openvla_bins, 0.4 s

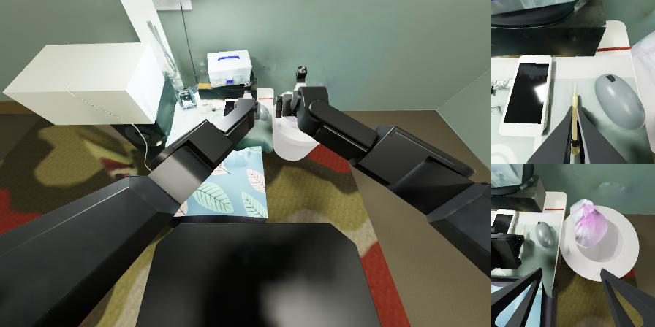R 166 -194 563, 1 -17 99, 100 0 -1, 89. L 8 -224 696, 3 -19 98, 100 4 -2, 7. Base. Camera 514, -1 -50 -87

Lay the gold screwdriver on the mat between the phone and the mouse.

128 128 128 128 128 128 229 128 128 128 127 128 128 46 128 128 128
